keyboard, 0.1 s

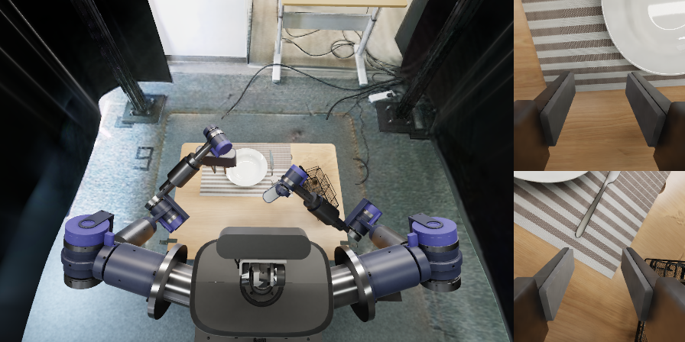R 108 1196 540, 5 89 45, 82 -30 49, 38. L -158 1183 607, 0 100 0, 100 0 -9, 40. Camera 1315, 1 89 46, 100 -1 0

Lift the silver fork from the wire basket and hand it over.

R> d4 r6 s5 k2 q4 l2 L> x1
